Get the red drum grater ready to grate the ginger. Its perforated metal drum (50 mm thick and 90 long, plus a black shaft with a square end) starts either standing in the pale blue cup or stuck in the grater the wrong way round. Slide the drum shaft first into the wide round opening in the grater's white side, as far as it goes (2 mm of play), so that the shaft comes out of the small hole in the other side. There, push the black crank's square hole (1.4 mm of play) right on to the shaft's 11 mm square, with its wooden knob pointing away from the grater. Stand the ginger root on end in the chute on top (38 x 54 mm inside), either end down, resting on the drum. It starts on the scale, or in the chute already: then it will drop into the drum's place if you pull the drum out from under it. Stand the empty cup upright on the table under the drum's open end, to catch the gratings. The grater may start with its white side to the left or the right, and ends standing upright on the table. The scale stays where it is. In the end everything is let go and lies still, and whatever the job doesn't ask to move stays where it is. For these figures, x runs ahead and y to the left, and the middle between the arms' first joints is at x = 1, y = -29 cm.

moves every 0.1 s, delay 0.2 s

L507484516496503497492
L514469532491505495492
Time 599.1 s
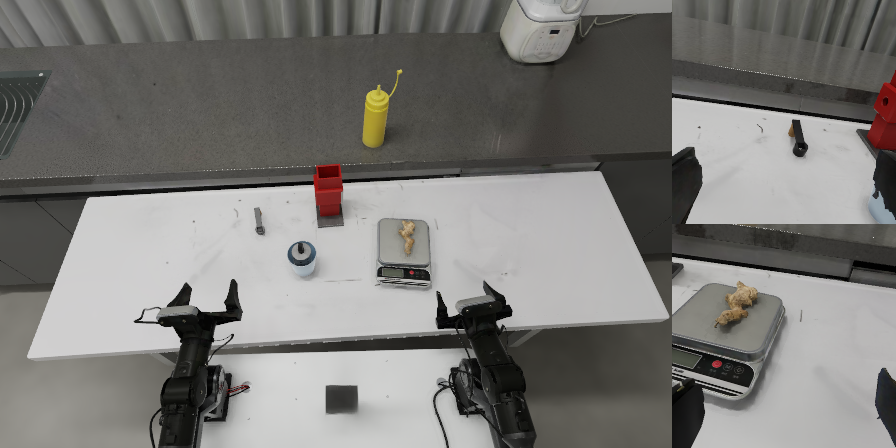C558 R574715340490536593598487516100 L433703339501512599599485500099

L516462543493504495489
L514461546497502495492
L512471546497500495500
L509477533499500496500
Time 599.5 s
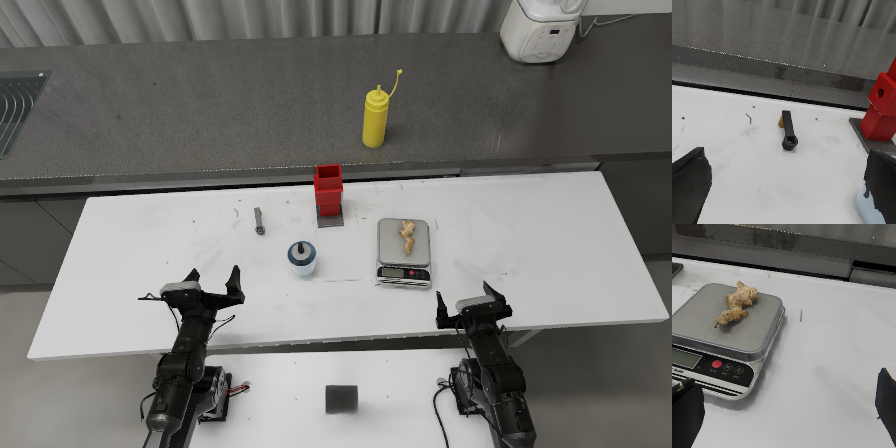C558 R574715340490536593598487516100 L437699349507526596598481498085

L508483534500499498492
L509488538499498500492
L510490544498498500500
L507487534
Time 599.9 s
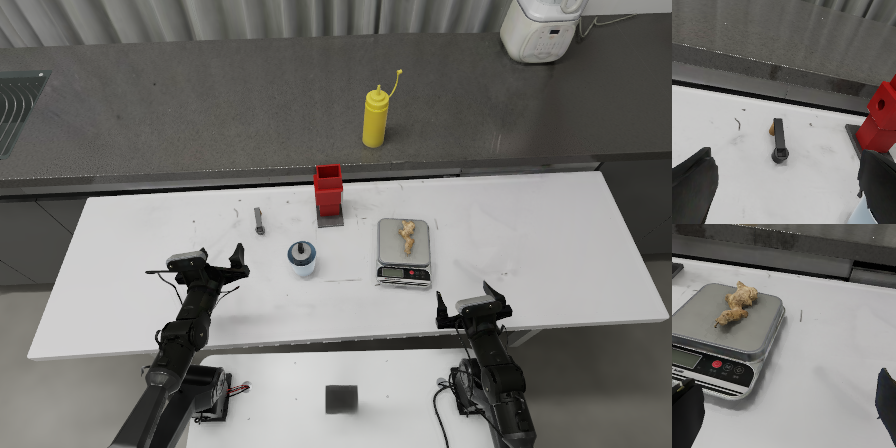C558 R574715340490536593598487516100 L440698360507534594598478500077

L507492533500497501493
L508498535499498502493
L509502540498497503500
L508497531
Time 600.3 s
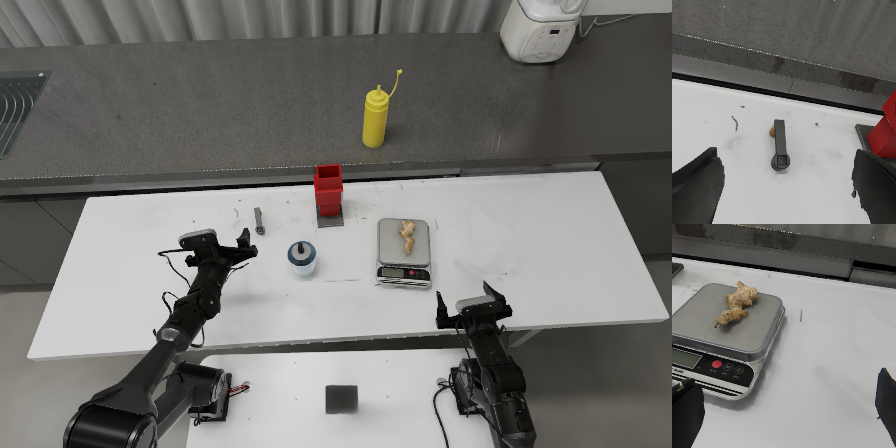C558 R574715340490536593598487516100 L441702370504540591598479505072

L509500529501499503492
L510504530500498503492
L511509533499498504500
L509502526501499503500
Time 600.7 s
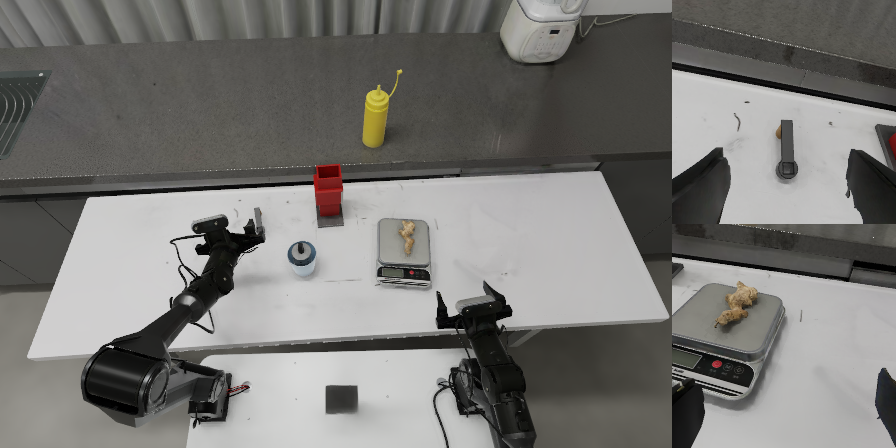C558 R574715340490536593598487516100 L443710381499548588598484510063

L509503524501499503492
L510507525500499504492
L511510527500499504500
L510503523501499503500
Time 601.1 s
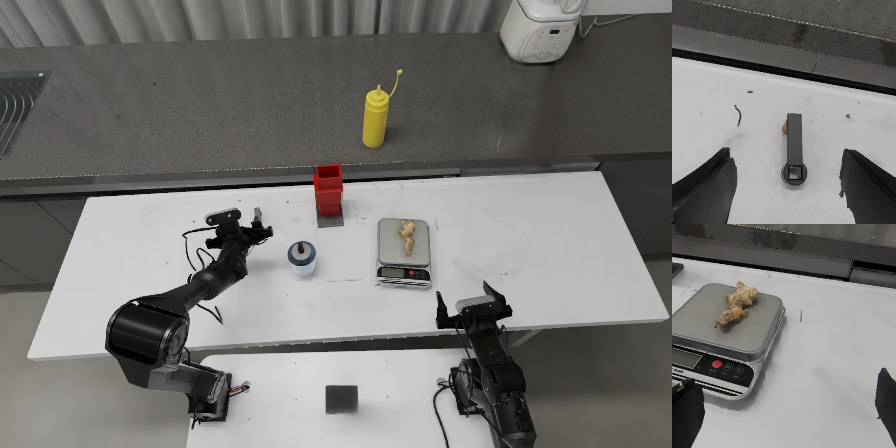C558 R574715340490536593598487516100 L444718387494553585598489514058

L510500519502500503492
L510497517503500502492
L509496515503500502500
L509492514504501501500
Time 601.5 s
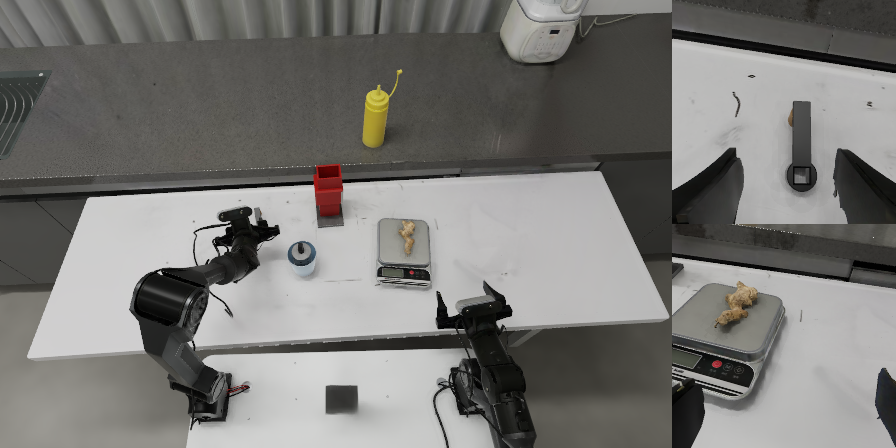C558 R574715340490536593598487516100 L445729392487558580598496518048

L509489513504501501500
L509486512505501500500
L509484512505502500500
L509483512505502499500
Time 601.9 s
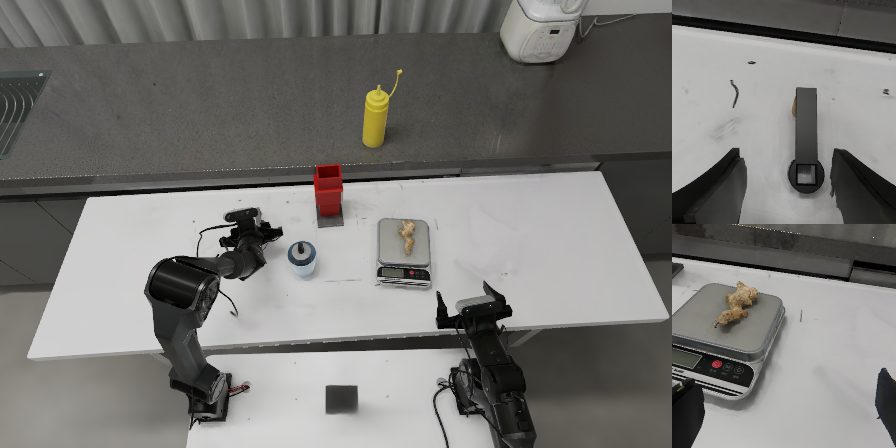C558 R574715340490536593598487516100 L445734394484560578598500520048

L509482512505502499500
L509482512505501499500
L509480511505502499500
L509477510506502499500
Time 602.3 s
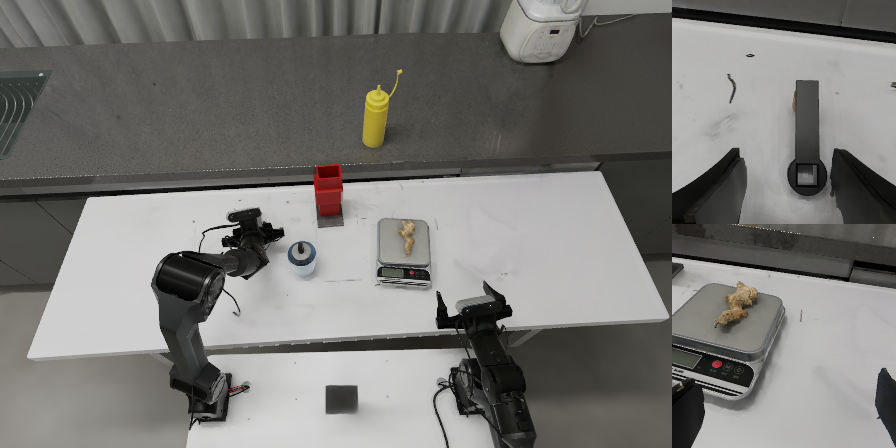C558 R574715340490536593598487516100 L445737395483561577598502520048

L509475509506502498500
L509475509507502498500
L509475509507502498500
L509474508507502498500
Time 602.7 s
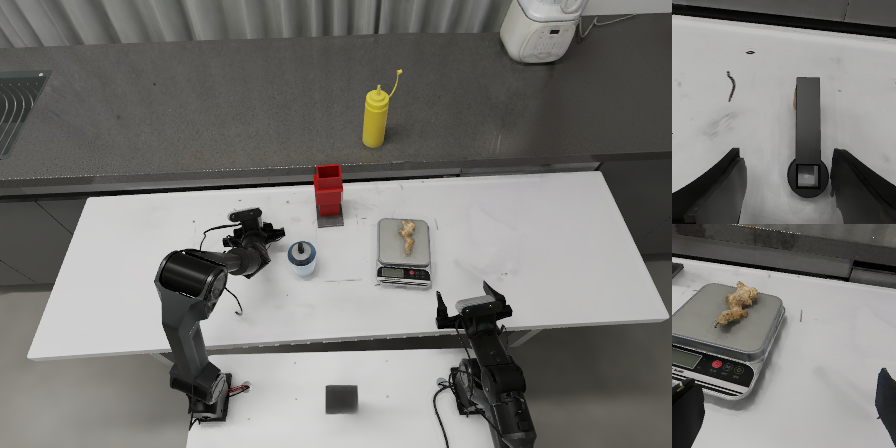C558 R574715340490536593598487516100 L445738395482562576598503521048

L508477507506502498500
L505483505504502498500
L503491503
L502497501
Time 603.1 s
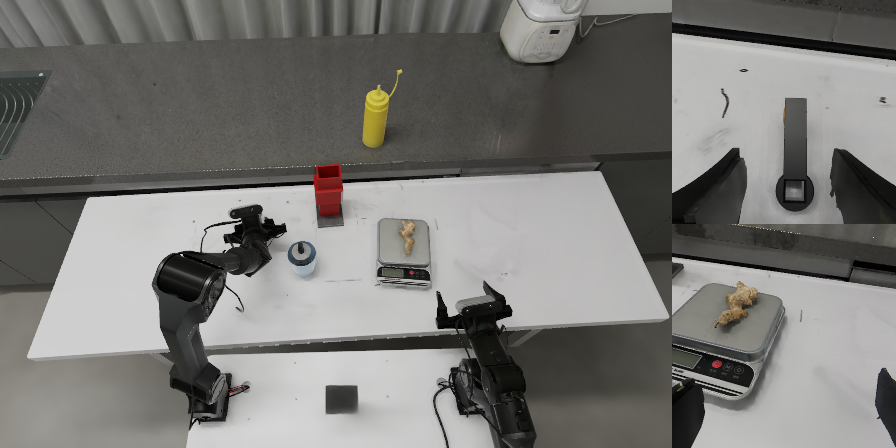C558 R574715340490536593598487516100 L447733397483558580598500520048

hold
hold
hold
hold
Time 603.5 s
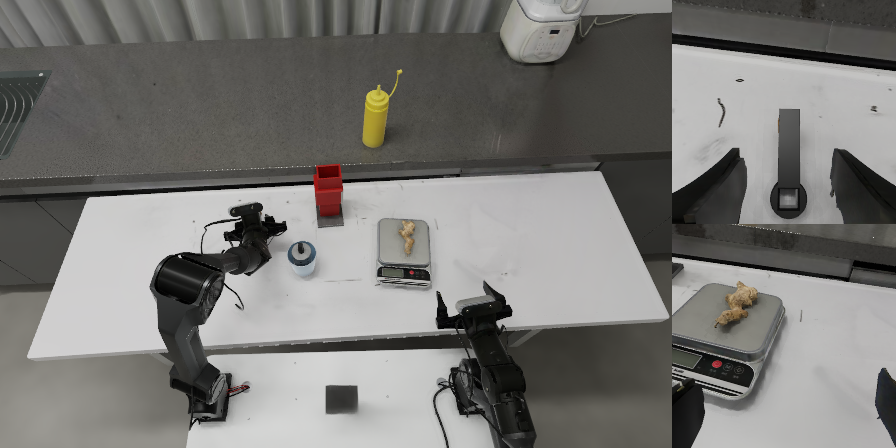C558 R574715340490536593598487516100 L447732398484557580598500519048

hold
hold
L500507500
L500514500
L499518501
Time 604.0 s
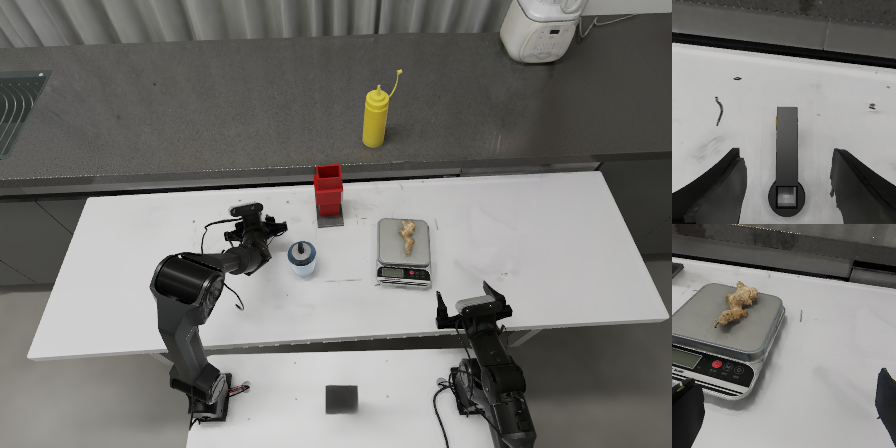C558 R574715340490536593598487516100 L448732398485558580598500518048

L497517500
L496516499499499501495
L496514498499499501495
L495514498
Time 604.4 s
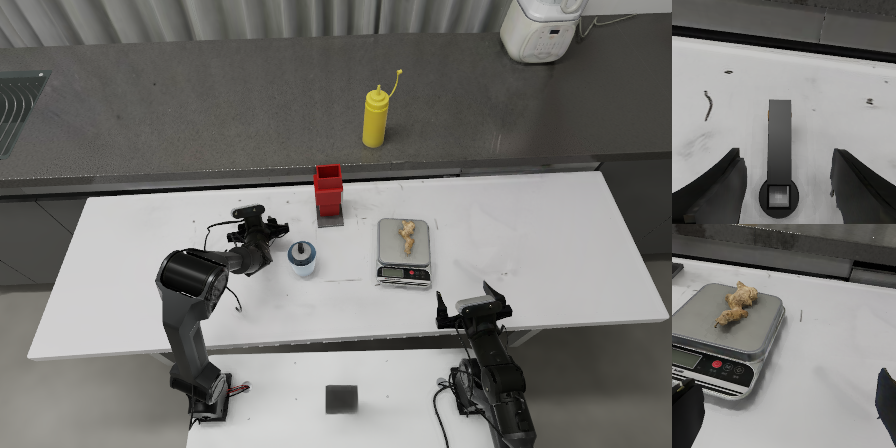C558 R574715340490536593598487516100 L449736399487558581598498517046

L495514498
L494514498
L494514497
L494511497500498502494
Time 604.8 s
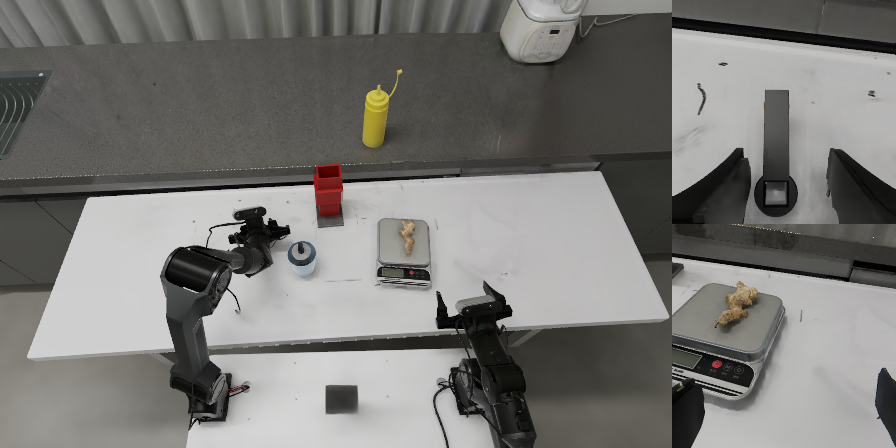C558 R574715340490536593598487516100 L449738399487558580599498517044

L494508497500498502494
L494506497
L494505497
L494505497
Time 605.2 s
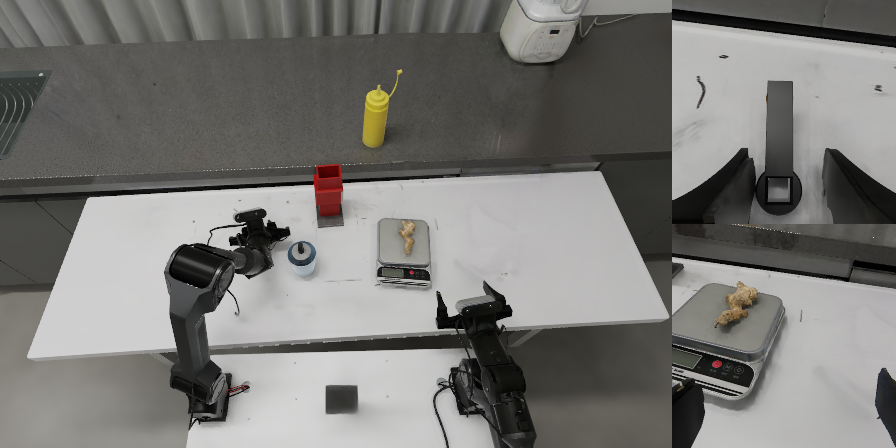C558 R574715340490536593598487516100 L449740399487558580598498518038

L496504498
L497502498500499500494
L498501499500499500494
hold
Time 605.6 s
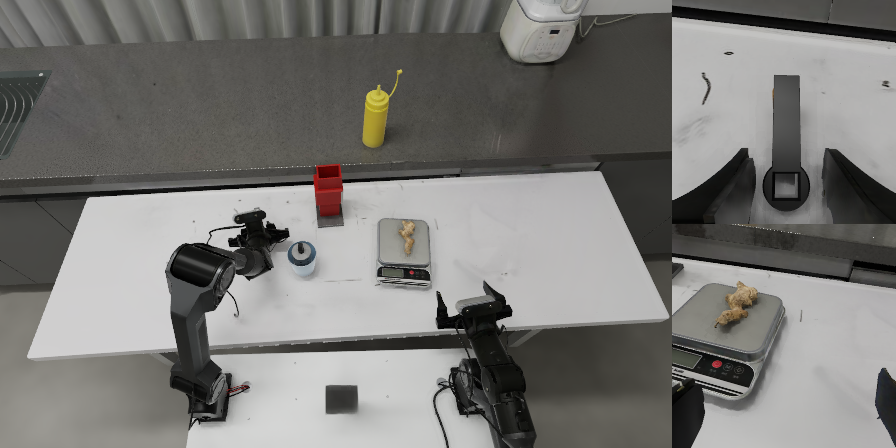C558 R574715340490536593598487516100 L448741398485558580598500518035

hold
hold
hold
L500500500500500500467
L500500500500500500467
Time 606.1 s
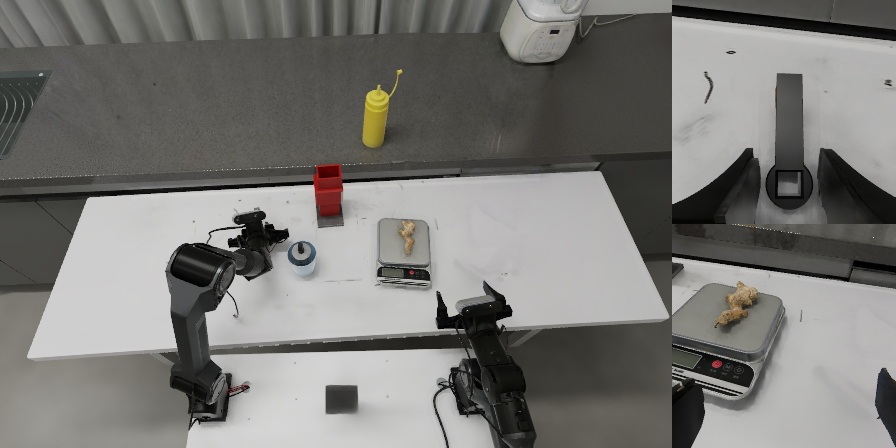C558 R574715340490536593598487516100 L448741398485558580598500518033

L500500500500500500475
L500500500500500500475
L500500500500500500475
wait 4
R494495501495500507500 L501488500499500499490
R489490503490500513500 L501476499499499498490
R483484505486499518492 L508473497499498491490
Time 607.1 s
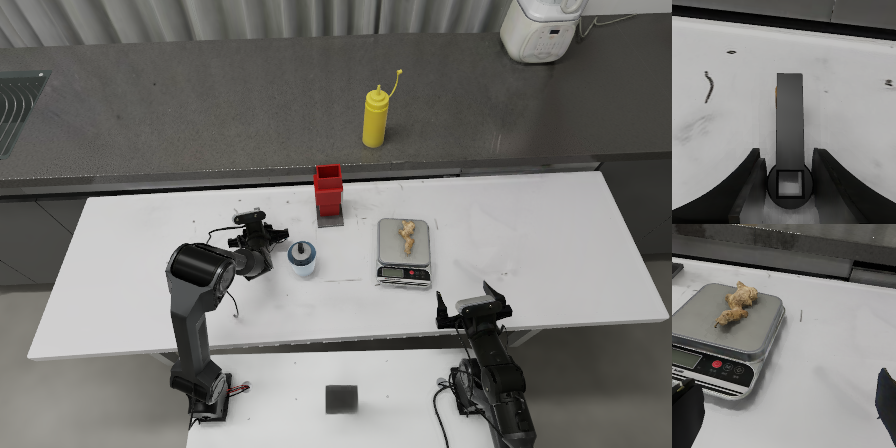C558 R574715340490536593598488516100 L448741398485558580598500519025

R480478508486500520492 L514475497499497484490
R479478510486500520492 L520479497499496479490
R477479512485500520495 L523482497498495476490
R475480514484500520493 L523483496497494474490
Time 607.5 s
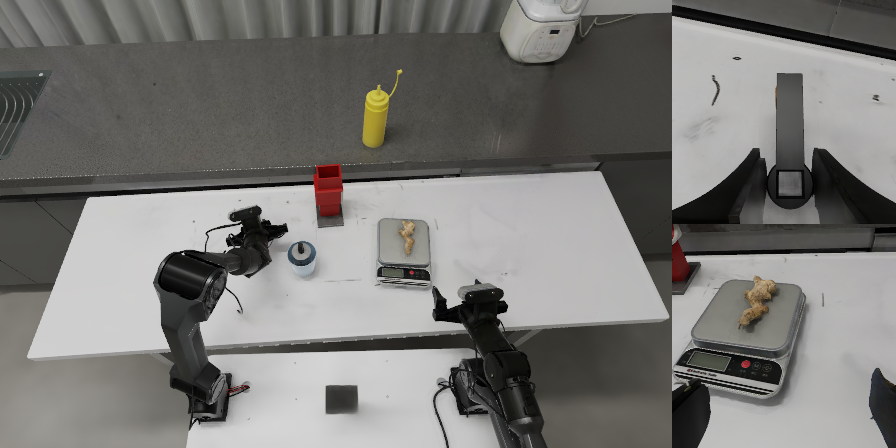C558 R569712341482548586598508516091 L449735396487561578597491523025

R474481515484501521495 L524483496497495474490
R473482517484501521494 L525483495496495474490
R472483518484501520500 L525483495496495474490
R469484520483500520494 L526483495495495474490
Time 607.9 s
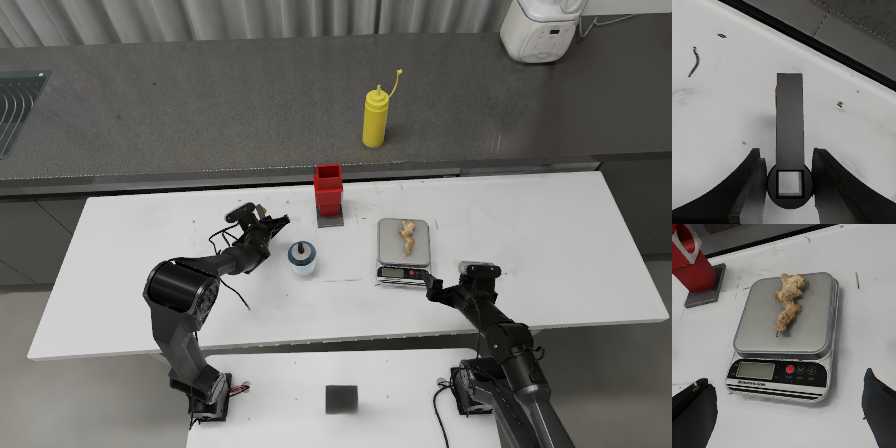C558 R561706346470559575593534510082 L455730395498565576587463533025

R468485521483500520495 L526483495495496474490
R466487522483500520493 L527483495494497474490
R465487522483501521495 L527483494493497474490
R463489523482501521494 L526483494492497475490
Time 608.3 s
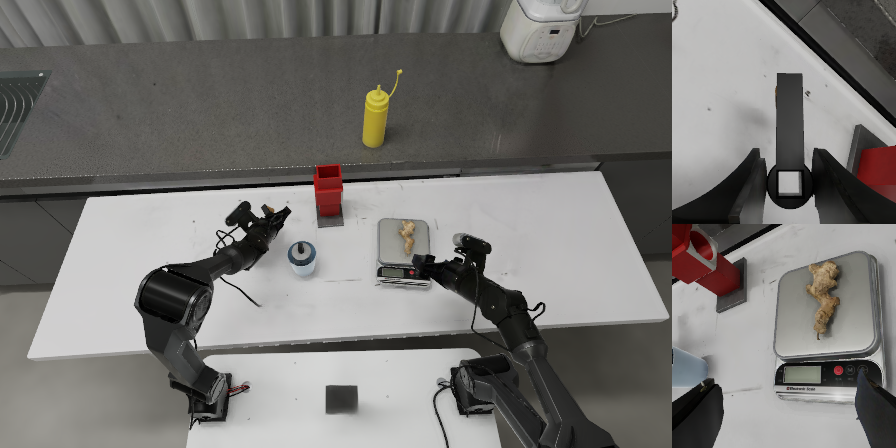C558 R552703353459566564585553499074 L462726393509567574570443543025

R461489523482500521500 L525482494492496474490
R460490523482500521494 L526482494491496474490
R459490523482500521495 L527482493491497474490
R469490512488499516500 L522486494493499481490
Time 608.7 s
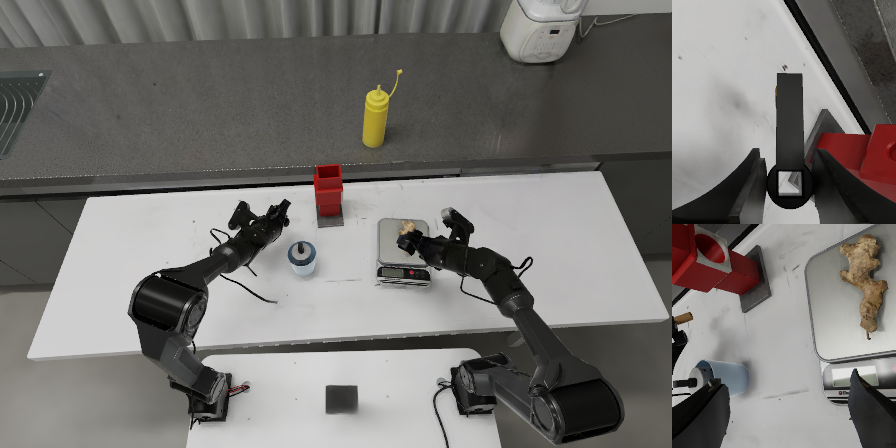C558 R542703363449569552573567483067 L468722392520568571550431552025

R468491511488498516495 L522486494492500481490
R464491513486498518500 L523485493491500479490
R468489509489497516500 L521486493493501483490
R466488510488498517500 L522485492492501482490
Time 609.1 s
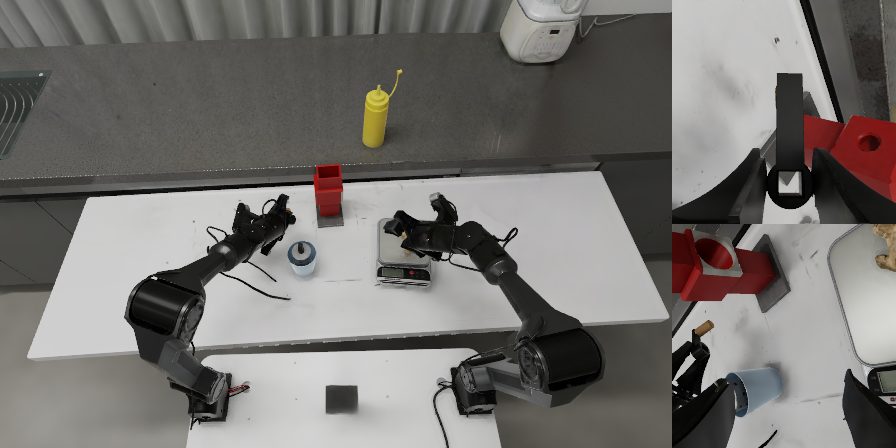C558 R535705371443569545563572471061 L472719391528567568534427559025

R463488512487497518500 L524484492491500479490
R466486507489497516500 L522485493492501482490
R465487507489497518492 L524484492491501481490
R461487509487497520492 L525482492490501479490
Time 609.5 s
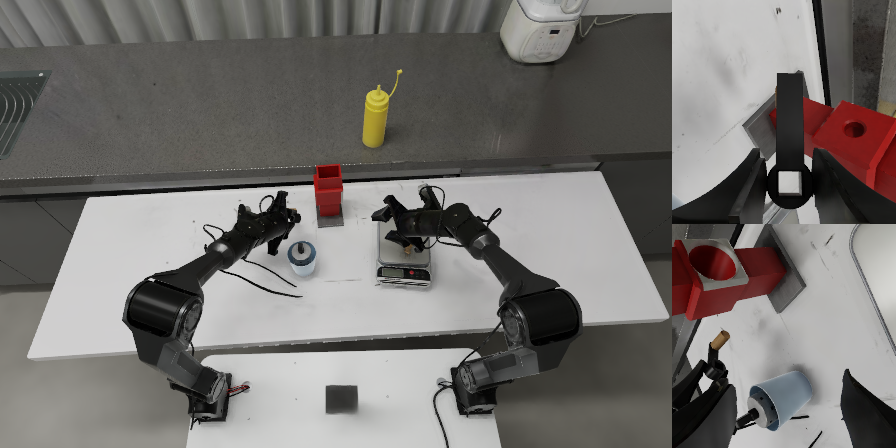C558 R528708379436567538553574458060 L476717390536567565520426565025

R465484506489496518500 L523483492491502481490
R463484507489496519495 L525483491490502480490
R461483508489496521500 L526481490489502478490
R464480505490496520500 L525482490489503480490
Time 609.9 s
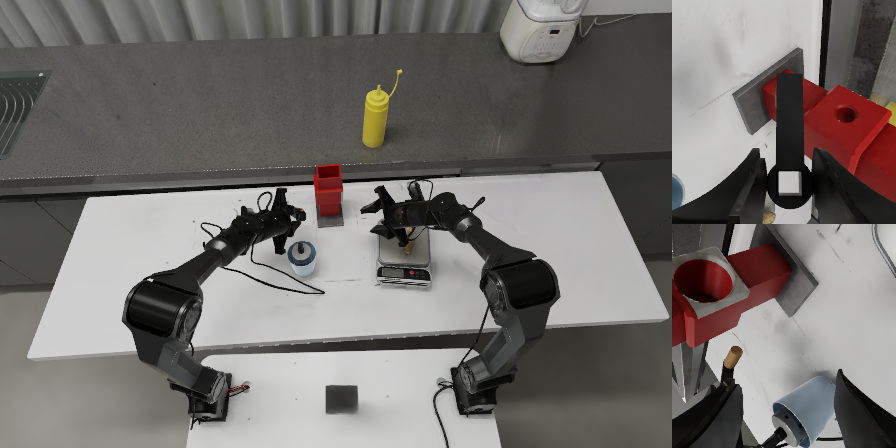C558 R521713387431564532542573446052 L480714390544565562506429570025

R463479504490496520500 L525483489489503480490
R464477503491496520500 L525483489489503481490
R464475502492495520500 L525484489489503481490
R469470497495494518500 L522486490491504484490
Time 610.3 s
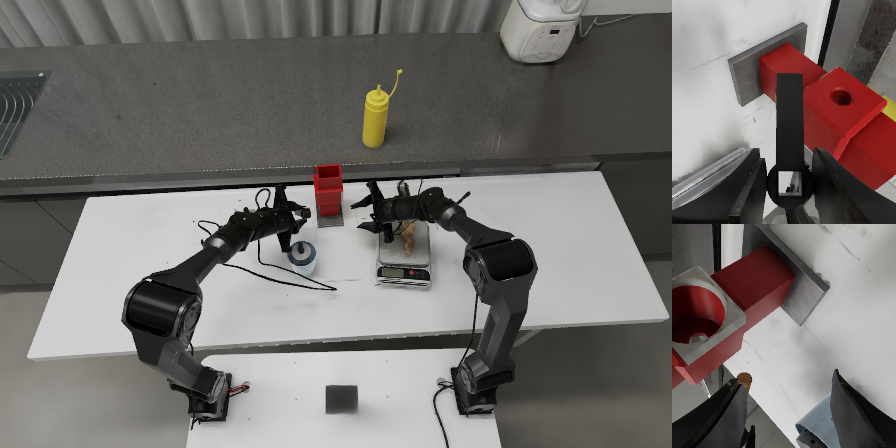C558 R514720394425561528531568434048 L483711389551563559493435576025

R476462491499493516500 L523485489489504482490
R480457487501492514500 L525485489488504481490
R482454485503492513500 L526484489487504480490
R483454484503491512500 L522486489490505484490
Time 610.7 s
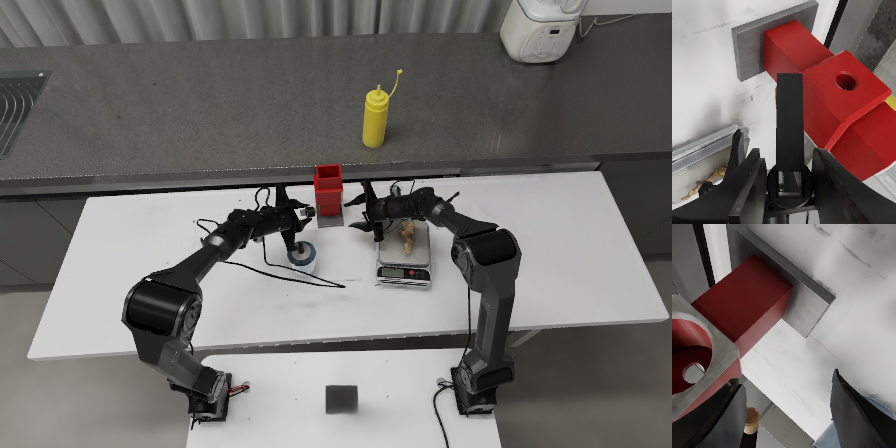C558 R510725397423558526524564427048 L486708388557561555484442580025

R483454484503491512500 L521486489491505485490
R483454484503491512500 L521485489491505485490
R485458485503492510500 L522484489490505484490
R488468486502493508500 L522483489490505483490
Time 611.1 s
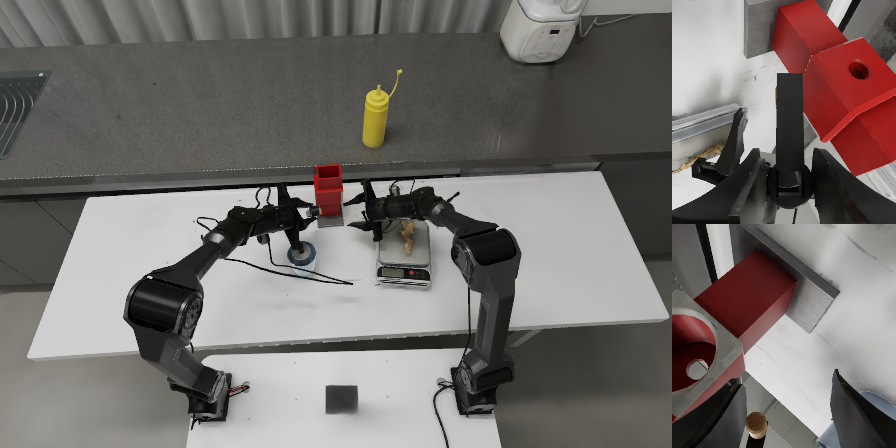C558 R509723397421556525523565428048 L489707388562559552477450584025

R491481487501494506500 L522483488490506483490
R494491490499495504500 L520485488492506485490
R496497493499497502500 L517486489494506488490
R498500496 L515486490495506490490
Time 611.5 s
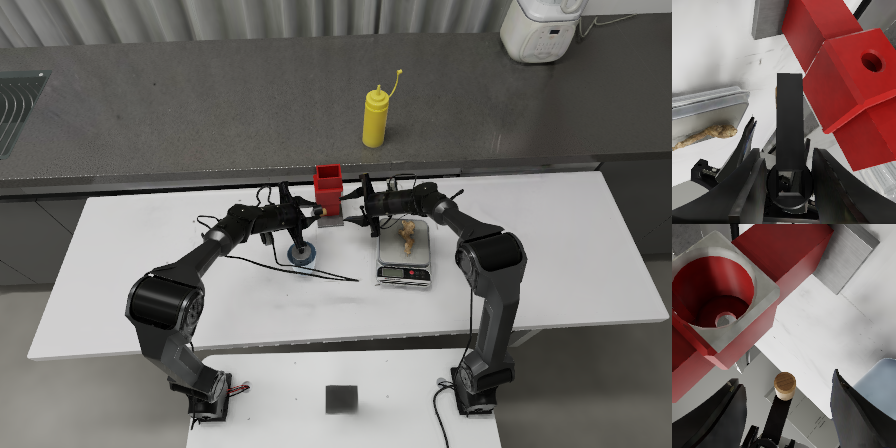C558 R506714395416549523521569431048 L492705387567557549472458587025

L515486490496506490490
L515487490496506491490
L515488489496506491490
L513489489497506492490
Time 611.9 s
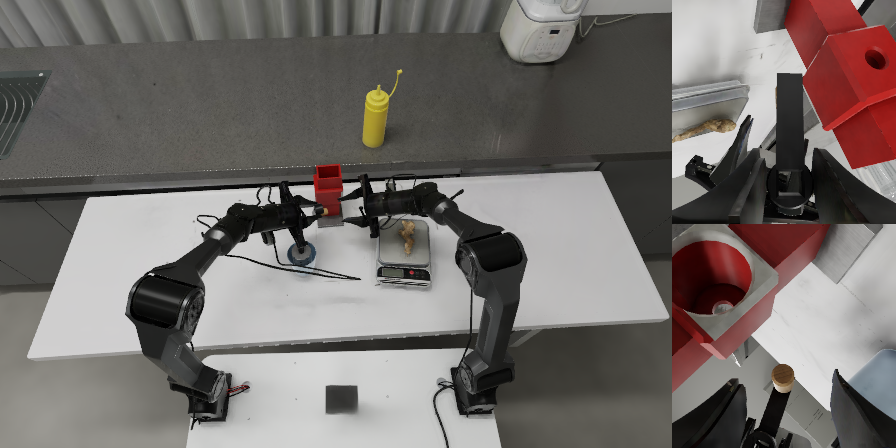C558 R505714394415548521522569431048 L492705387568556548471460587025

L511492490497505494490
L508495492498504496490
L505497495499503497490
L503498497
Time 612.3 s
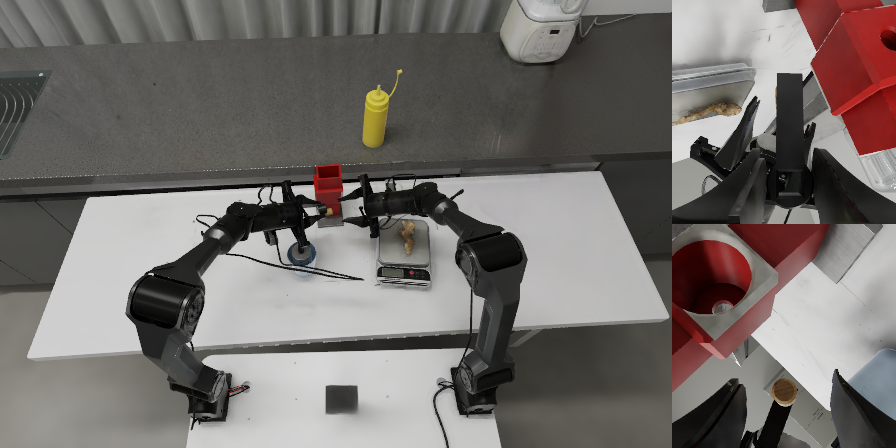C558 R505714394415548521522569431048 L495702386572553545472463589025

L501499498
hold
hold
hold
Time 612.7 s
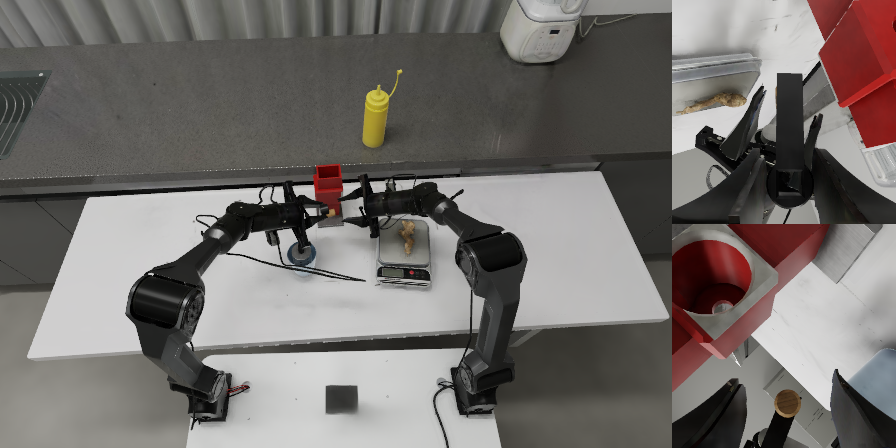C558 R505714394415548521522569431048 L496702385574552543472465589025

R493500498500500499494
R487500497500499499494
R485500497
R489500500
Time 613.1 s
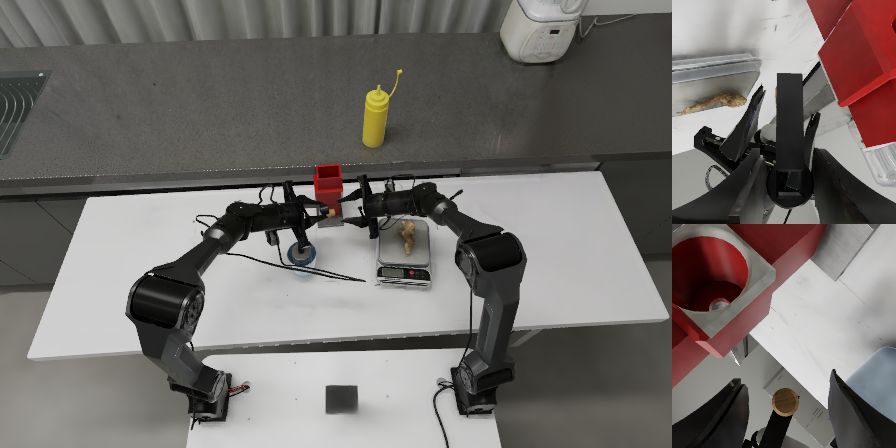C558 R503714392415549520523568430043 L496702385574552543473464589025

R492499503
R493499504502502498500
R493499505502502498500
R492498505502502498500
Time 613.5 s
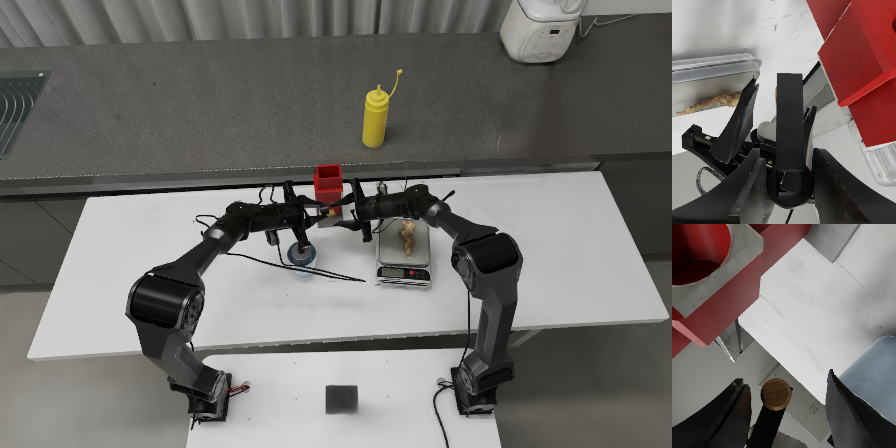C558 R500714390415549518524567430043 L496702385574552543473464589025

R493498505502501498500
R494499505502501498500
R497500505502501498490
R500501506502501498490
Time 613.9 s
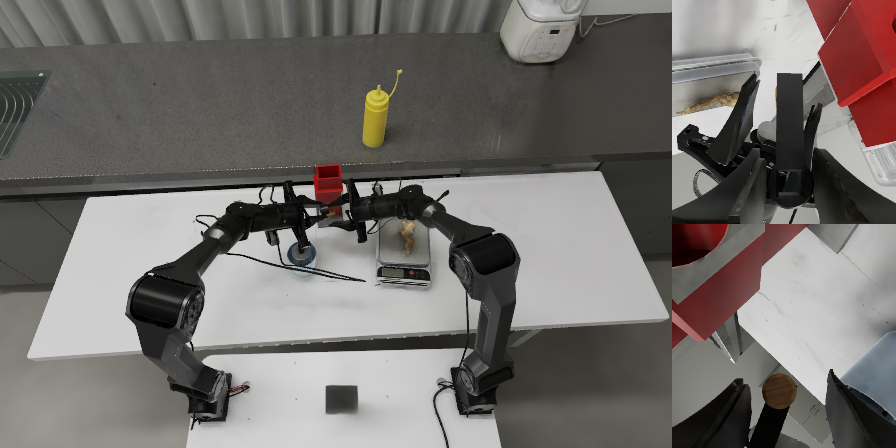C558 R496714390415549519524567430043 L496702385574552543473464589025

R502502506502502498495
R502502507502502498500
R502502507502501498500
R502501506502501498500
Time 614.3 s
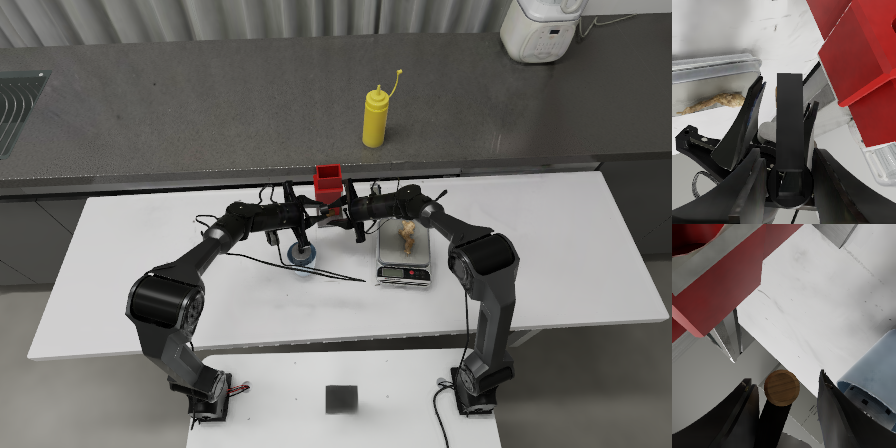C558 R496713390415550519524567430034 L496702385574552543473464589025

R502501505502501499493
R501502504501501499493
R501502502
R500502501
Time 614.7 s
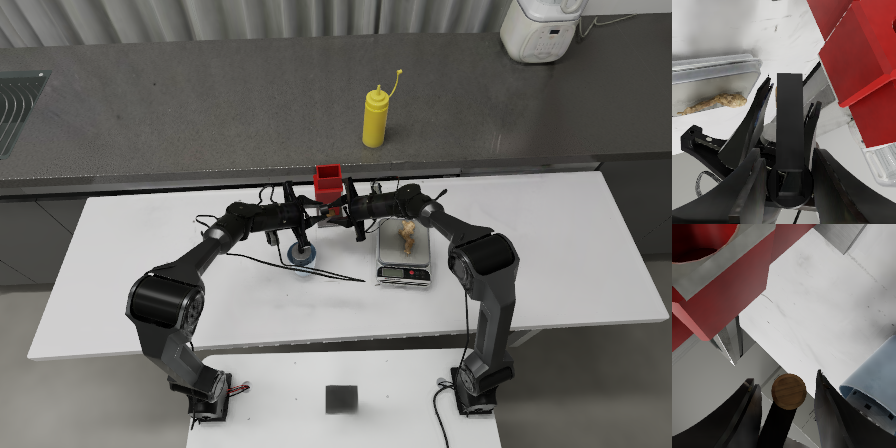C558 R496713391416550520524568431027 L496702385574552543473464589025

R500501501
hold
R500501500500500500473
R500500500500500500473
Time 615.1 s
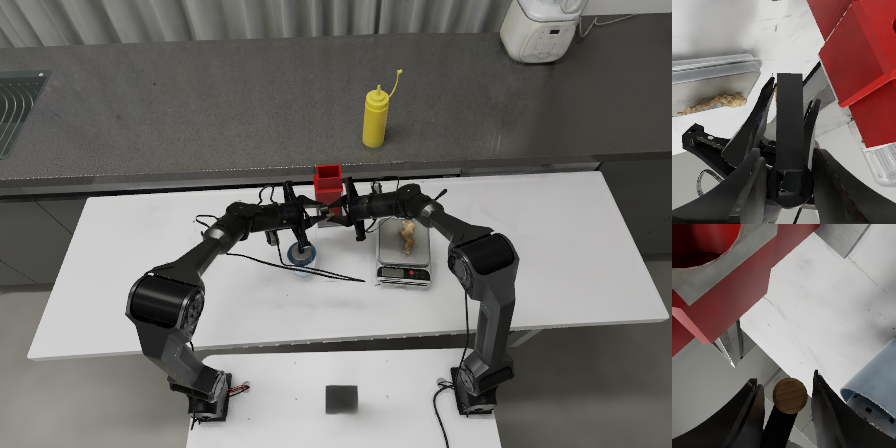C558 R496713391416550521524568431027 L496702385574552543473464589025

R500500500500500500483
R500500500500500500484
R500500500500500500484
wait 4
L501501500500500500521
L501500500500500500521
L501500500500500500517
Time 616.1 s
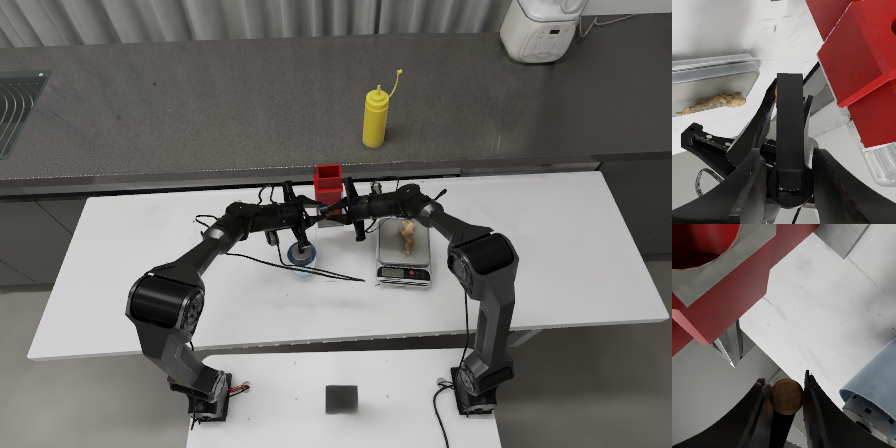C558 R496714391416550520524568431017 L495702385574552544472464589028

hold
hold
hold
hold
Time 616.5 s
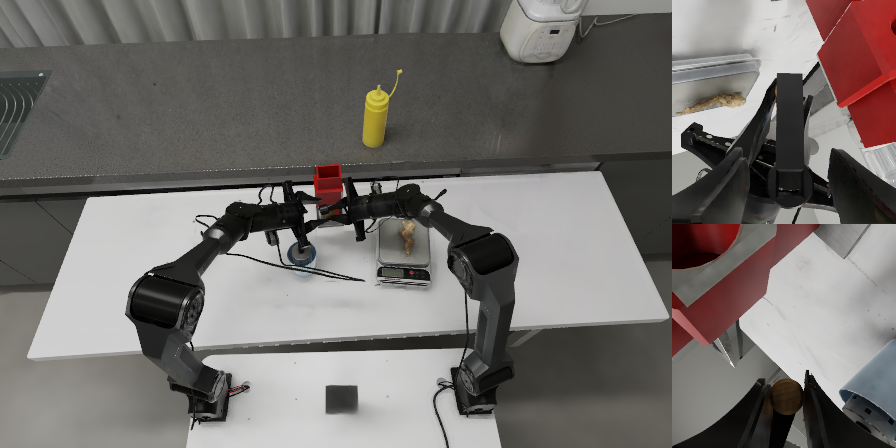C558 R496714391416550520524568431017 L495702385574552544472464589045

L486501496500500502500
L473502492500501503500
R510500503502499499490 L474501490503505508500
R520501505504498498490 L482500490506509514500
R518503503510494495490 L491500490509512518500
R513506500515491492490 L493498492509512519500
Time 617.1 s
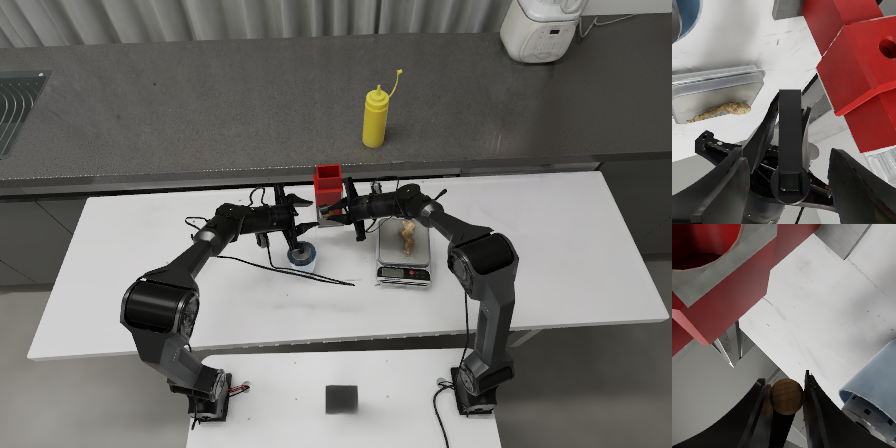C558 R498714392417551521525569432018 L489703382572556541479461590045

R506507496518488490490 L495497494510512519500
R504508496519488490490 L496497495510511520500
R504508497520488489490 L495499496511511520500
R504507498520488489490 L494498498511510520500
